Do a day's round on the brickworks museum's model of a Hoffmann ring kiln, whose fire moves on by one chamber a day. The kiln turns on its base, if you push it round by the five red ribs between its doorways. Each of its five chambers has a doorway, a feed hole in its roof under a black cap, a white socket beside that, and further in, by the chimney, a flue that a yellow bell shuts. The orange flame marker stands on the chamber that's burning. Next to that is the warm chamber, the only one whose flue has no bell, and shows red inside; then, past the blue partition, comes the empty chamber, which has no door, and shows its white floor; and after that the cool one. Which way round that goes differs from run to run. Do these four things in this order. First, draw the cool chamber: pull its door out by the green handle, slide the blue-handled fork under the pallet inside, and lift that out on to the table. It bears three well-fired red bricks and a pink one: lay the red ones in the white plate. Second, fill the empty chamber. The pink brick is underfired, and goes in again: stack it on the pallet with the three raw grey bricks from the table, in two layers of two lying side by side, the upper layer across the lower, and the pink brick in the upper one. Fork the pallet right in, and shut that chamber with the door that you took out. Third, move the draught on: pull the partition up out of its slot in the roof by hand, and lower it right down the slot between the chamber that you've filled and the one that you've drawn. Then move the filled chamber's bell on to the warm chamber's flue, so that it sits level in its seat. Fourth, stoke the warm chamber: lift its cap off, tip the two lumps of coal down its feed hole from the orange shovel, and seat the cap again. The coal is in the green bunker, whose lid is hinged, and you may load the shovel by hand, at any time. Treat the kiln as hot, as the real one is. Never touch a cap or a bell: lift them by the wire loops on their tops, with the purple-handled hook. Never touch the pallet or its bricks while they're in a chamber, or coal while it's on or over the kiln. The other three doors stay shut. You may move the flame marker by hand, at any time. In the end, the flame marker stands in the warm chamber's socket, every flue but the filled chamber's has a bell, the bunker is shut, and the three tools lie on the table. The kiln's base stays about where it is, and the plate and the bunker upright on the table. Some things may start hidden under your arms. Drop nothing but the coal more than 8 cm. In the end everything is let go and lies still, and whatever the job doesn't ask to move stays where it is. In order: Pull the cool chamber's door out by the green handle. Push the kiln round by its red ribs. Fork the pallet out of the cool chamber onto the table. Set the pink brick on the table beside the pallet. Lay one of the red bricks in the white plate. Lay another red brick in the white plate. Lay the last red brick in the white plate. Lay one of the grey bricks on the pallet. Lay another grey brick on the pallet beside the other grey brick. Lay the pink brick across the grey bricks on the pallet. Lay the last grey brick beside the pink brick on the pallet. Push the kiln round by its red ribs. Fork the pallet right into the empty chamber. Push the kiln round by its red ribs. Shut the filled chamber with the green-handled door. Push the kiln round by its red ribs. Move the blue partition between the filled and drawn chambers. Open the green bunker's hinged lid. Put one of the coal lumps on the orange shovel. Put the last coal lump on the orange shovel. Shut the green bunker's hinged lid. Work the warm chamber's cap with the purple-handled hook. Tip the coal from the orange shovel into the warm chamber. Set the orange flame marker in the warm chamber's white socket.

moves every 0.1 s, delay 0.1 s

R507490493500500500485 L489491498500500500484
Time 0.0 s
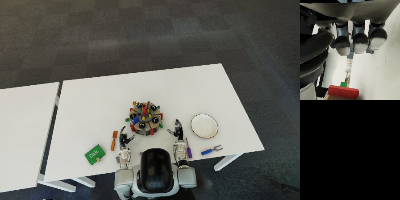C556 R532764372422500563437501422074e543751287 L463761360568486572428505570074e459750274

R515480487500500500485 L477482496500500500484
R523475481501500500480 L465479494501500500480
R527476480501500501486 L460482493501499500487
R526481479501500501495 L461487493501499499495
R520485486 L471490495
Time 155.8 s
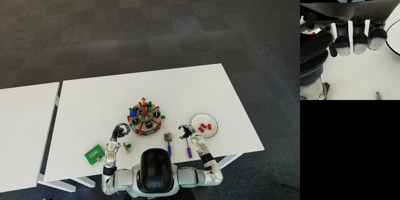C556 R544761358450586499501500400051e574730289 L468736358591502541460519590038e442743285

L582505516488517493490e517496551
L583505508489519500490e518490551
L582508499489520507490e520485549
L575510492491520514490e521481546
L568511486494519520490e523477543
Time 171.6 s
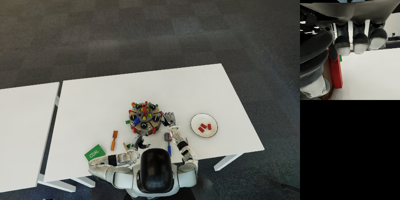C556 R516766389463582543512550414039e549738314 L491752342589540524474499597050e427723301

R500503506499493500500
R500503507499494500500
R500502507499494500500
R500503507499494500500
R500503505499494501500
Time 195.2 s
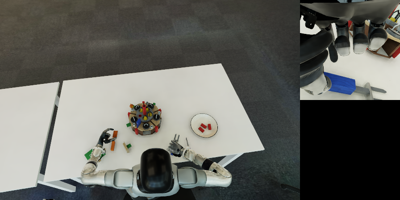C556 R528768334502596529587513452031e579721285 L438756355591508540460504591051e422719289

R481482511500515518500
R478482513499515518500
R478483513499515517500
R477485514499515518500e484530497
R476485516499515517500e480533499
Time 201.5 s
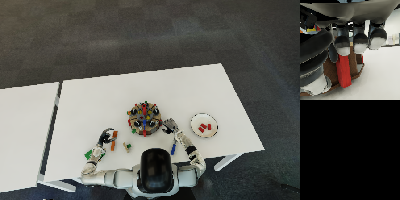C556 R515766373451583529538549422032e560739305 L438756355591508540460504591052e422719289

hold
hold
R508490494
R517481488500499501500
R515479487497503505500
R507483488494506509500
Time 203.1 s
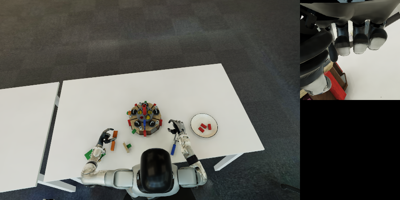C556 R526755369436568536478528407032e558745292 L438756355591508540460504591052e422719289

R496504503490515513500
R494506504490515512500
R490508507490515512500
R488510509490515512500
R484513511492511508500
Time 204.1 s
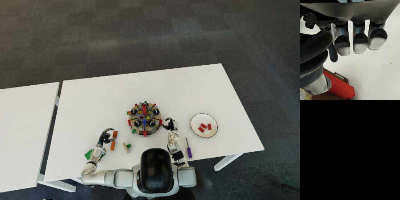C556 R518762378432558546443499418032e540748299 L438756355591508540460504591052e422719289

R486506502500497499500
R488502500500497499500
R490499499501497500500
R490499499501497500500
R495499510501493499500
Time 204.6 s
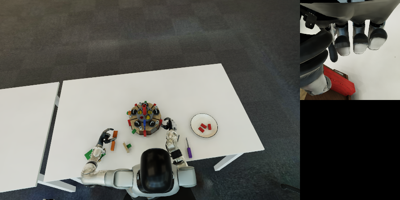C556 R517764379433558546443499418032e539747302 L438756355591508540460504591052e422719289

R500500520501489499500
R502501517500490499500
R501502516500492500500
R499501516500492500500
R500501518500492500500
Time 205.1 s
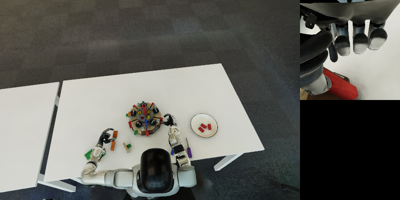C556 R519764388428559537454500411032e542744309 L438756355591508540460504591052e422719289

R499501513500493500500
R498501510500494500500
R498500509500495500500
R498501508500496500500
R498500508500496500500
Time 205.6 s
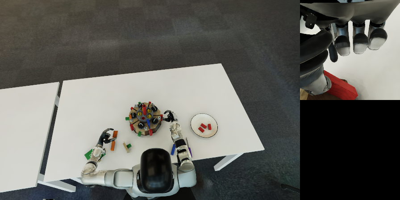C556 R519764393425558532460499409032e542739315 L438756355591508540460504591052e422719289

R498500508500496499500
R498500508500496499500
R497499505501497499500
R498499502
R498498501
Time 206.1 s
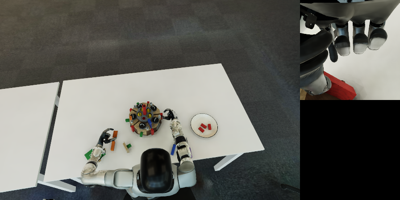C556 R519765395425559530462499408032e542737317 L438756355591508540460504591052e422719289

R497498501
R497498501
R497497501
R497497501
R497497501
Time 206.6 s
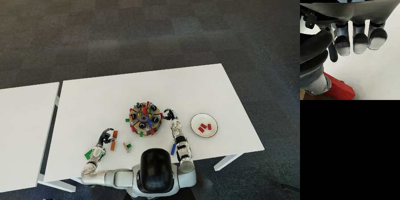C556 R519765395425559530462499407032e542737318 L438756355591508540460504591052e422719289

R497498500
R498499500
hold
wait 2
R512492498
R524485495
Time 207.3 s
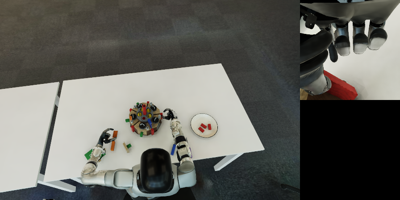C556 R521762395425559530464501407032e545737316 L438756355591508540460504591052e422719289

R524477482500494498500
R518473471499489496500
R504474465500487495500
R489479463500487495500
R482484463500487495500
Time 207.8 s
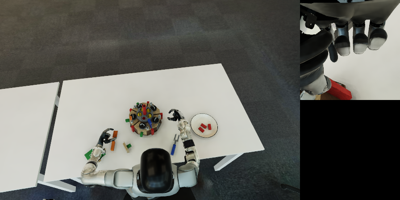C556 R524753383425564517480502402032e554739309 L438756355591508540460504591052e422719289

R491489476500492495500
R488493477500493496500
R484497474500493495500
R479497469500492494500
R486497478500495496500
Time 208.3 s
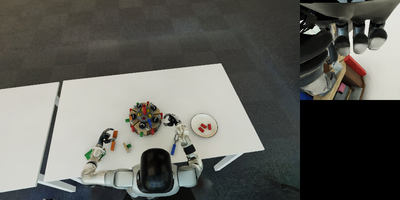C556 R515749371427568507495505400032e556741305 L438756355591508540460504591052e422719289

R485500479499495496500
R481502477499495495500
R476503473499493495500
R483503480499496496500
R482505480499496496500
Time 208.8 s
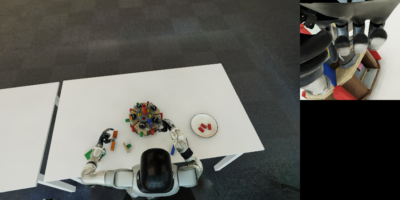C556 R505748361431573500506505400032e555742303 L438756355591508540460504591052e422719289

R478506479499495496500
R472505476500493495500
R481504483500496496500
R480506484500496496500
R476508483499495496500
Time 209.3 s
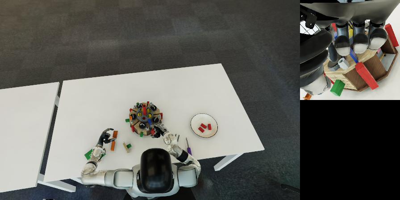C556 R494749352436576493517506402032e551743305 L438756355591508540460504591052e422719289

R469508480499493496500
R478508485499496496500
R478511487499496496500
R475516488499494495500
R469518486499492494500
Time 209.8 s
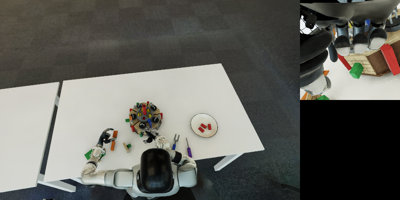C556 R480752344441579485530504405032e544744308 L438756355591508540460504591052e422719289

R479514491500495495500
R479518495500495494500
R478520498500494494500
R474521498500492494500
R480520498499493495500
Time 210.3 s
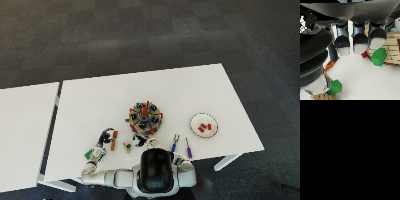C556 R469758342450584480542503409032e537743310 L438756355591508540460504591052e422719289

R487514499499496497500
R492513502499498498500
R493513504499498498500
R493513504498497498500
R494511504498498498500
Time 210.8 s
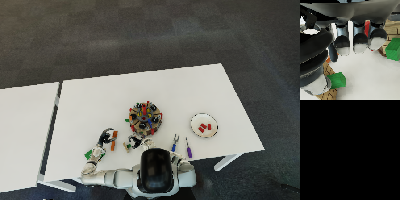C556 R465763342455586477548502412032e533743311 L438756355591508540460504591052e422719289

R496509504498498499500
R496508505499499499500
R496507504
R496507504499500499500
R497506503
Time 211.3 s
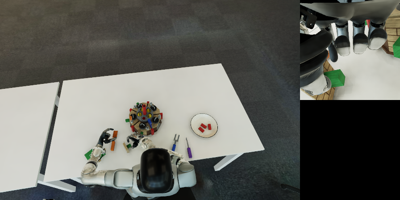C556 R462766343458587475552500414032e531742312 L438756355591508540460504591052e422719289

R499504503
R500502501
hold
hold
R499505501
R499509501
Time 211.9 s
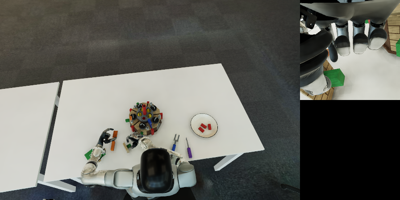C556 R462767343458587475552500415032e530741312 L438756355591508540460504591052e422719289

R499511500
R499510499
R498510498
R498510497
R498508497
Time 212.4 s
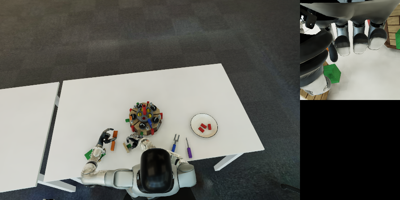C556 R461770344458587475551500414032e530742311 L438756355591508540460504591052e422719289

R498507497
R498506497
R499505497
R500504497
R500503497499499500467
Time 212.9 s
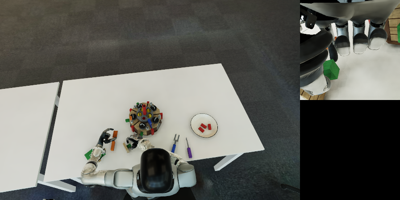C556 R461772343458587475551500414023e529742311 L438756355591508540460504591052e422719289

R499503497499499500467
R500503497499499499489
R500502498499500499489
R500502498499500499489
R500502498
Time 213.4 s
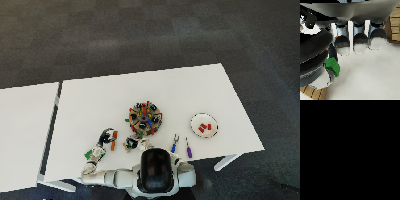C556 R461772343458587475551500414015e529742311 L438756355591508540460504591052e422719289

R501502498
R501502498
R500501499
R501501499
hold
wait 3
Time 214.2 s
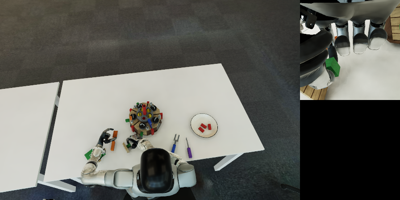C556 R461772343458587475552500414015e530743310 L438756355591508540460504591052e422719289

R501491500
R500480500
R512477494501507502490
R522476490503514505490
R531480492504516506490
R534482498504515505490
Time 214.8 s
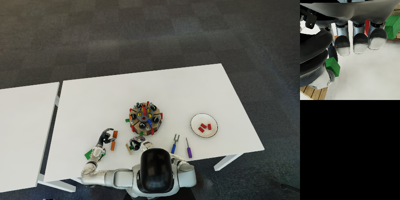C556 R469768338456586475542495409015e535745307 L438756355591508540460504591052e422719289

R534485503505514505490
R534487507505513505490
R535488511505512505490
R538488516505512505490
R537488519505512505490
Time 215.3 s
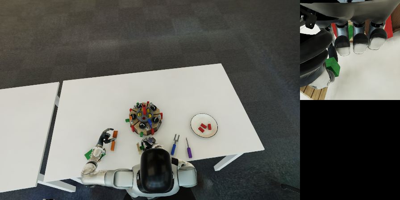C556 R489768340450586486522496402015e548747299 L438756355591508540460504591052e422719289

R536489519504511505490
R535490521505511504490
R524491517505508503490
R523491518505508503490
R528492521504509504490
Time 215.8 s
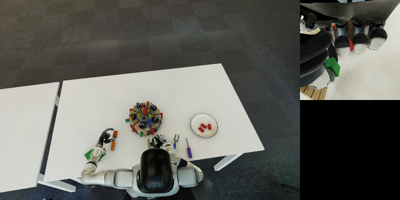C556 R502767345447584493509498400015e556745294 L438756355591508540460504591052e422719289

R536494524504511503490
R536494529504512503490
R536495531504513503490
R535495532504514503490
R532496535504515503490
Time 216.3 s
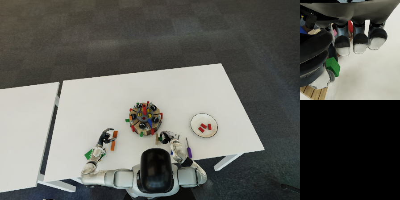C556 R515768354444583501495498400015e559744293 L438756355591508540460504591052e422719289

R526497535504514503490
R522496533504513502490
R518496528504511502490
R511495525504510501490
R506495522503509501490
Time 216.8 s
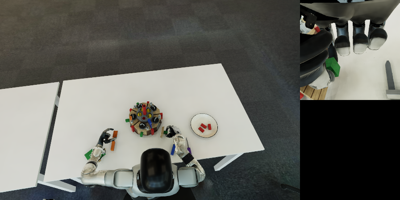C556 R522769364443581510479497402015e557744297 L438756355591508540460504591052e422719289

R503494519504508501490
R505495517504507500490
R504494516504506500490
R504492517504506500490
R504492516504507500490
